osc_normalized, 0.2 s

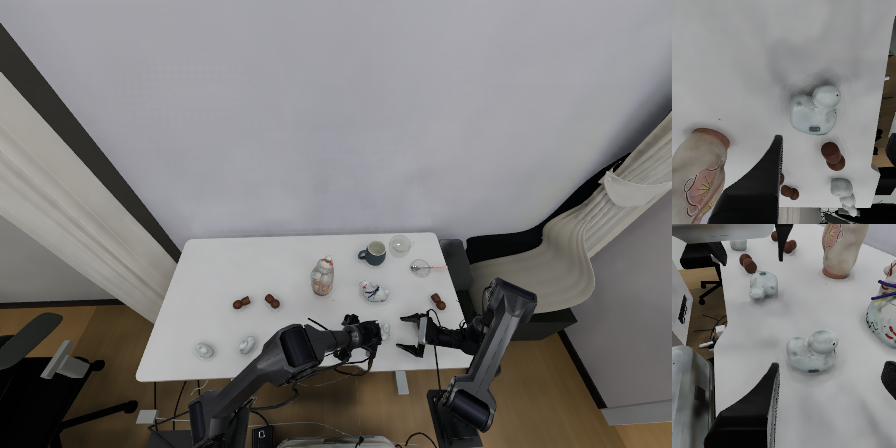R 245 -242 64, 30 84 -45, 94 -33 2, 88. L 224 -24 89, 22 34 -92, -93 35 -9, 88. Camera -54 11 1057, 63 -3 -78, -5 -100 1

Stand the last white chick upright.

[0.000, 0.000, 0.000, 0.000, 0.000, 0.000, -0.76, 0.004, -0.015, -0.029, 0.056, -0.027, -0.055, -0.77]
